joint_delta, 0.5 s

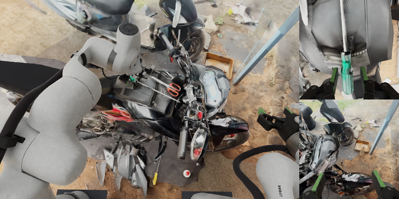R joints -9 -69 -38 -172 -3 156 -37, 351 -498 1186, 83 3 -56, 2 -100 -2, 91. L joints -37 18 14 -104 1 120 93, 581 64 1020, 2 9 -100, -91 42 2, 49. Camera 56 -46 1915, 41 1 -91, 1 -100 0

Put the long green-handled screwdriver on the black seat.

L493508506494528522476499
